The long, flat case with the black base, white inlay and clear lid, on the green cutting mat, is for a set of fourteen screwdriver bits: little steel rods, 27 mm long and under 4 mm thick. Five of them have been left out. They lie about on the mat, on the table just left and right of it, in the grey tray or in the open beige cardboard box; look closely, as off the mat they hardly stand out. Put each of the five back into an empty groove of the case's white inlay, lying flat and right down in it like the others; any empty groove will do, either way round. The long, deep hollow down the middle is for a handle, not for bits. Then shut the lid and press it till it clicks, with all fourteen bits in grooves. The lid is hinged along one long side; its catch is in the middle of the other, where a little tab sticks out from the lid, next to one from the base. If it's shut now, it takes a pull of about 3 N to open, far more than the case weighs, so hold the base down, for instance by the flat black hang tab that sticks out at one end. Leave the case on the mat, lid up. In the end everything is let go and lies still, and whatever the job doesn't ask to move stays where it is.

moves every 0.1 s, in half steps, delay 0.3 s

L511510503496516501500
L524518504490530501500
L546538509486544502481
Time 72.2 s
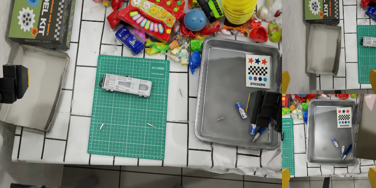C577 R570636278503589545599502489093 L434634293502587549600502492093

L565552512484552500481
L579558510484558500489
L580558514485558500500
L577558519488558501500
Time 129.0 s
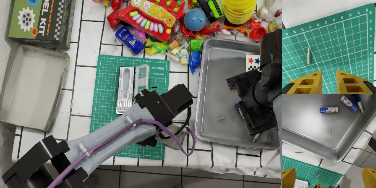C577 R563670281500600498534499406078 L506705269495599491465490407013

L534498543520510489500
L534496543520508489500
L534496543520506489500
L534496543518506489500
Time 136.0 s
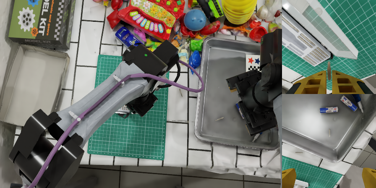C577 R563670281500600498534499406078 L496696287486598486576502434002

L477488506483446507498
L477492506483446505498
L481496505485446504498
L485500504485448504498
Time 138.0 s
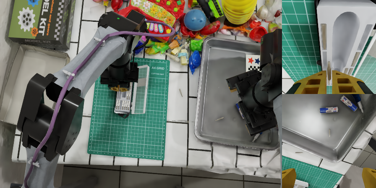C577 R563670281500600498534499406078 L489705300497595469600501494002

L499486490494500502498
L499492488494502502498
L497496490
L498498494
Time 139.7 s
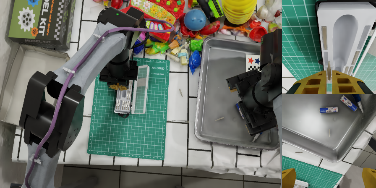C577 R563670281500600498534499406078 L488704301497594467600499490002

L497500503
L497500503
L497500503
hold
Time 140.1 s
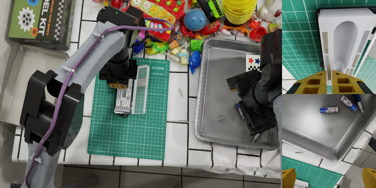C577 R563670281500600498534499406078 L488704302497594467599499490002

hold
hold
hold
hold
L501502502
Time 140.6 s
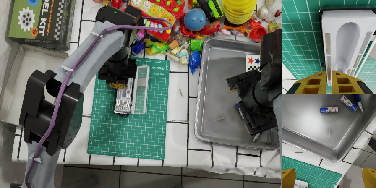C577 R563670281500600498534499406078 L487704302498594467599499490002

L501504502
L501506504
L502506506
L502506508
L503504510
L501502510
L501502510
L500508506
L500514506
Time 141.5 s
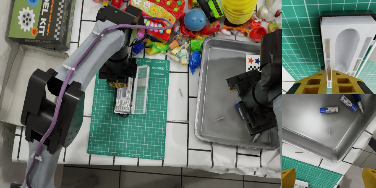C577 R563670281500600498534499406078 L488705303498594467599499490002

L499512504
L500510506
L500508506
L500508506
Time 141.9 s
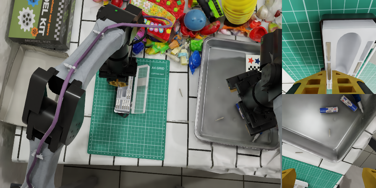C577 R563670281500600498534499406078 L488706304498594466600499490002

L500508506
L502508506
L500508506
L500500500
L500500500500500500498
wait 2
L503482503505500497498
L505462509511500495498
L505456509513500494498
L505448511514500492498
L500448485515500496498
L499446465516500500498
L495450452515500502498
L499458459517500502498
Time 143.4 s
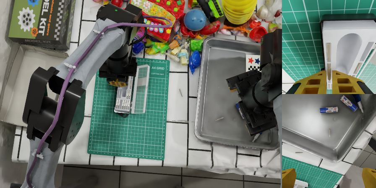C577 R563670281500600498534499406078 L488705303498594466600499490002

L503468474517500502498
L506480498513500503498
L507486517511498501498
L506488523509498502498
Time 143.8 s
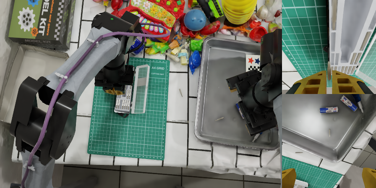C577 R563670281500600498534499406078 L486702295497594466599499489002

L505494526505498503498
L503502518
L497506511495500505498
L494502508495500505498
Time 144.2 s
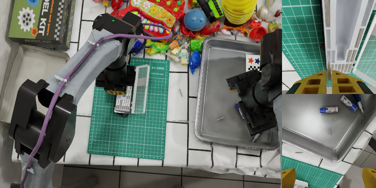C577 R563670281499600498534499406078 L488701298499595469599498489002

L491496505495500505498
L489490497495500505498
L490486492497502505498
L491486490
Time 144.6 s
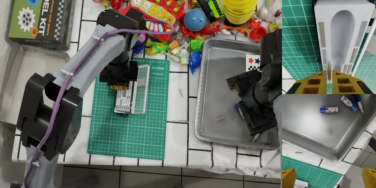C577 R563670281499600498534499406078 L489704301498595469599498490002

L494486491
L494486491
L494488491
L495488495
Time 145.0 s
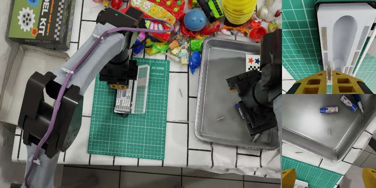C577 R563670281499600498534499406078 L488704301498595468599499490002

L498490499
L500490500
L501492502
L501492502
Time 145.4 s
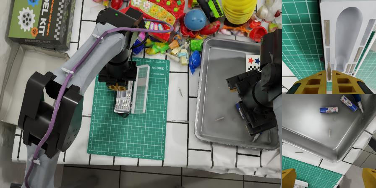C577 R563670281499600498534499406078 L487703300497594466599500490002

L503492503
L503492503
L503492503
L501492504
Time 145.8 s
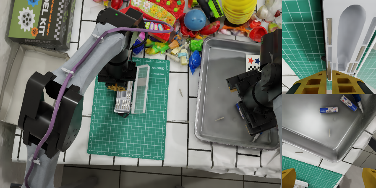C577 R563670281499600498534499406078 L487703300496594466599501490002

L501492502
L501494502
L502496501
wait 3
L501506504
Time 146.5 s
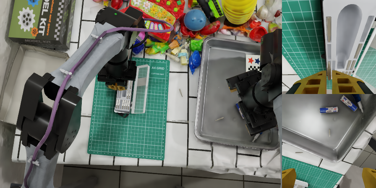C577 R563670281499600498534499406078 L487702300497594467599500490002

L503510510
L504514514
L503518512
L500524508
L499528502493500504498
L496528501493500504498
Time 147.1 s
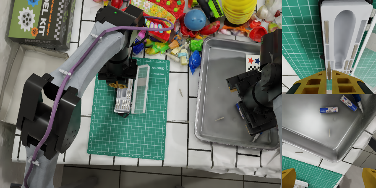C577 R563670281499600498534499406078 L488701302498595469599499489002

L495532495491500505498
L492536492489498505498
L492536492489498505498
L492536492489498505498
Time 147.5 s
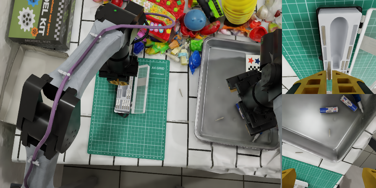C577 R563670281499600498534499406078 L489700303499596471599498489002

L492530494491498505498
L495520495495500503498
L497508497
hold
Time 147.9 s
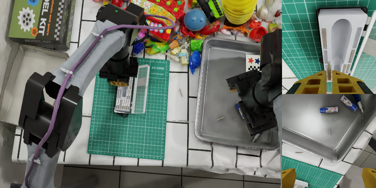C577 R563670281499600498534499406078 L488703303497595468599499489002

hold
L498506499498500501498
L496508499
L496510501
L496510501498498501498
L499510504
L502508506
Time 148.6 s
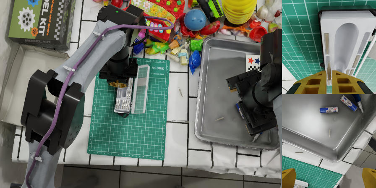C577 R563670281499600498534499406078 L488704303497594467599500490002

L502506508
L503502512
L504504514
L504510515
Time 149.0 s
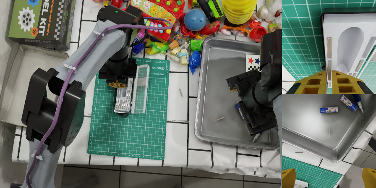C577 R563670281499600498534499406078 L487706302496594466600500490002

L504510514
L504510514
L500500500500500500498
hold
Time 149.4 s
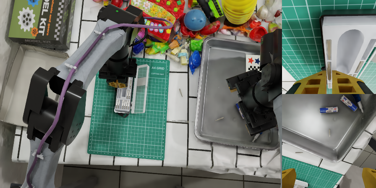C577 R563670281499600498534499406078 L487706303496594465600501490002

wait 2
L503482503505500497498
L505462509511500495498
L505456509513500493498
L505450511514500492498
L503448487515500494498
L500448467517500495498
L498452455518500497498
L506460467520498497498
L516470490519498495498
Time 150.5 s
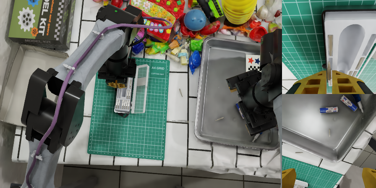C577 R563670281499600498534499406078 L485704299496593465600501490002

L520482511515498494498
L517490526511498495498
L516492529509498495498
L516496531505498497498
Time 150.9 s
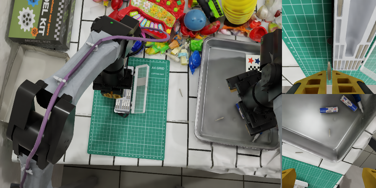C577 R563670281499600498534499406078 L484701294495594466599502490002

L514504523
L509506518498498499498
L504502515496498499498
L503496512
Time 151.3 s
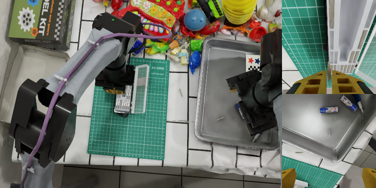C577 R563670281499600498534499406078 L486701298496595469599501490002

L501492504
L503488497
L503488497
L503488497
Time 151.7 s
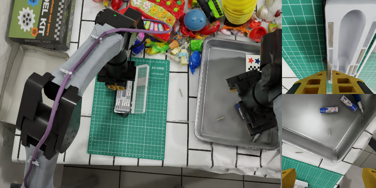C577 R563670281499600498534499406078 L486704301496595468600501491002

L503488497
L503490497
L504492499
L504494499
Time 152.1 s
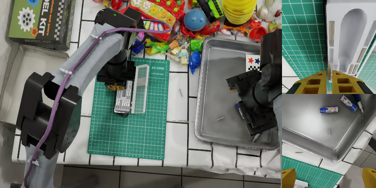C577 R563670281499600498534499406078 L486703300496594468600501491002

L504496499
L504498499
L504498499
L504498499
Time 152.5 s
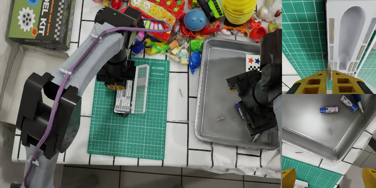C577 R563670281499600498534499406078 L486702300496594467600501490002

L504498499
hold
hold
hold
L502502506
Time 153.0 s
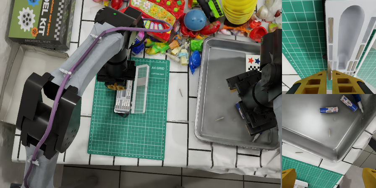C577 R563670281499600498534499406078 L487702300496594467600501491002

L503506510
L504510514
L503514510
L502518506
L499516502
L499512502
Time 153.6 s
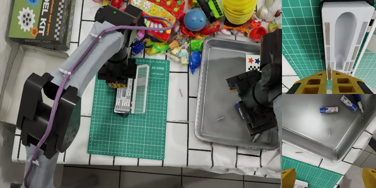C577 R563670281499600498534499406078 L488702302497595469600500491002

L498510501
L498510499
L498512499
L498512499
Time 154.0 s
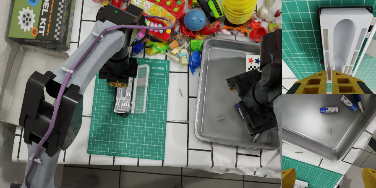C577 R563670281499600498534499406078 L488703303497595468600500491002

L498510499
L498506499
hold
hold
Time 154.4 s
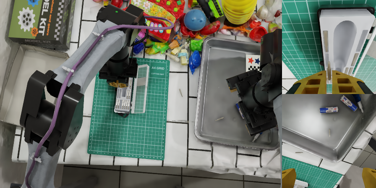C577 R563670281499600498534499406078 L488704302497594467600500490002

hold
L496502501
L495504503
L495506505
L495508505
L498508507
L499506511
L499504513502498499498
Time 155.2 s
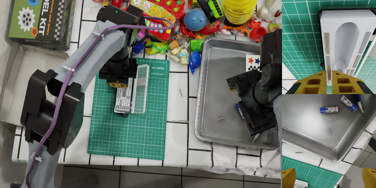C577 R563670281499600498534499406078 L487704302497594467600500490002

L499502513
L499508511
L499514511499498502498
L498512507
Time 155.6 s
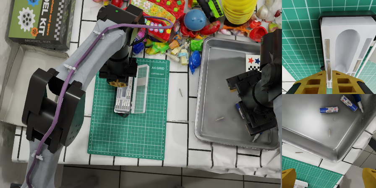C577 R563670281499600498534499406078 L487705303497594467600500491002

L498508507
L500500500500500500498
hold
hold
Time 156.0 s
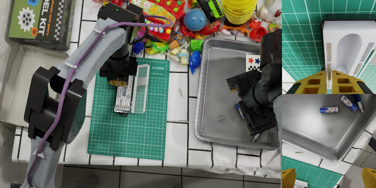C577 R563670281499600498534499406078 L488706304496594466600500491002

hold
L502482506505500497498
L505462509511500495498
L505456511513500494498
L505448511514500492498
L500448485515500494498
L497448466515502496498
L495456452514502498498
L501468467518500499498
L510482485518500499498
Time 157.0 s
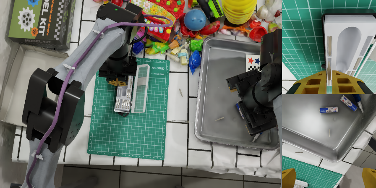C577 R563670281499600498534499406078 L486702301496594466600500491002

L513492509516498498498
L512498528512498499498
L509500533510498499498
L509504535508498498498
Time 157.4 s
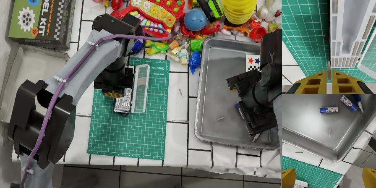C577 R563670281499600498534499406078 L485700294495594466599501489002

L505512526502498501498
L501516520499498502498
L499514521497498503498
L496506516
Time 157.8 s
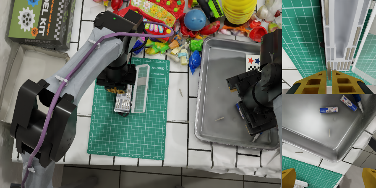C577 R563670281499600498534499406078 L487700298497595469599500489002

L496502507
L494498500
L496496499
L496498501
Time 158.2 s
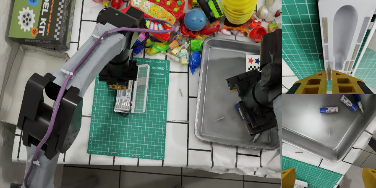C577 R563670281499600498534499406078 L488703301497595468599500490002

L496498501
hold
hold
hold
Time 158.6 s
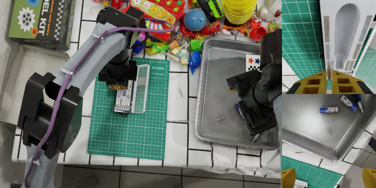C577 R563670281499600498534499406078 L488702300496594467599500490002

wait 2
L500504506
L499508511
L500512515
L498510509
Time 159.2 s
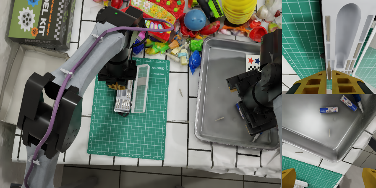C577 R563670281499600498534499406078 L487702301496594467599500490002

L498508507
L498506507
L498504507
L497504505
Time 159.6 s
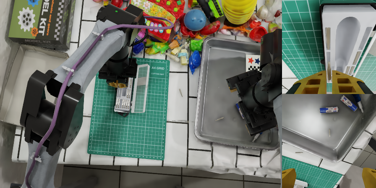C577 R563670281499600498534499406078 L488703302497594467600500490002

L498504501
hold
hold
hold
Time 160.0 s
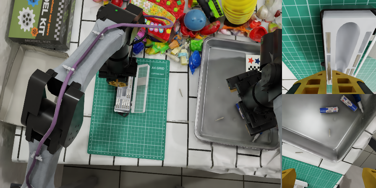C577 R563670281499600498534499406078 L488704303497594467600500490002

hold
L498506501
L498510501
L499510502
L499510504
L500508506
L501506510
L501504512
L502502514
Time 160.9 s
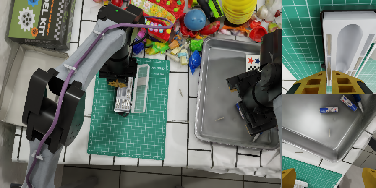C577 R563670281499600498534499406078 L487705303496594466599500490002

L499506513
L499512511500498500498
L498510507
L498510507
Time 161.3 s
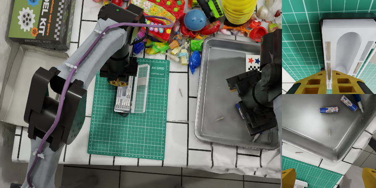C577 R563670281499600498534499406078 L488706304496594467599500490002

L500500500500500500498
hold
hold
hold
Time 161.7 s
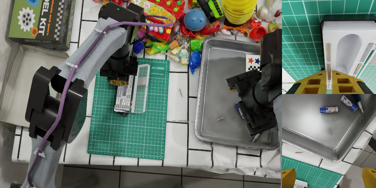C577 R563670281499600498534499406078 L488706304496594466599500490002

L500500500500500500514
L500500500500500500507
hold
hold
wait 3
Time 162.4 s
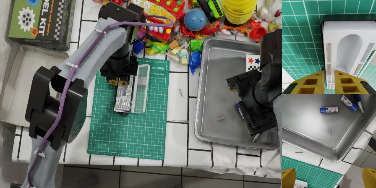C577 R563670281499600498534499406078 L488706304496594466599501490008

L498480499504500501500
L493460498506500500500
L465432486515498502500
L440404477523498502500
L420402470530498502500
L419418482535498499500
L429450488533500500500
L429484490531502500500
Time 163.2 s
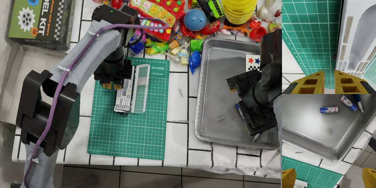C577 R563670281499600498534499406078 L480698299494595468600504491008

L430502492533502500500
L432504495535502499500
L443512505539502498500
L456520514539504498500
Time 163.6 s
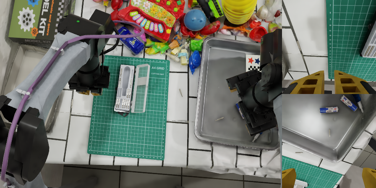C577 R563670281499600498534499406078 L467694292492596475600507493008

L467526517535504499500
L475524523532504498500
L482514525532502498500
L489510528531502498500
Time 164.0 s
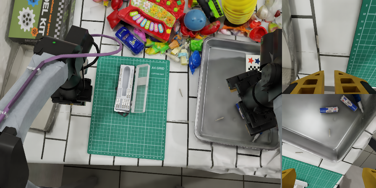C577 R563670281499600498534499406078 L457699288491598482599508494008

L497506528528502497500
L499506529526502497500
L498506525524500498500
L498504523524500498500
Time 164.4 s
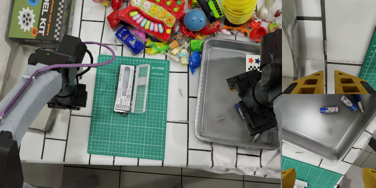C577 R563670281499600498534499406078 L454703288490599487599509494008

L500504523524500498500
L500502523524500498500
L500496525522500498500
L503490526522500498500
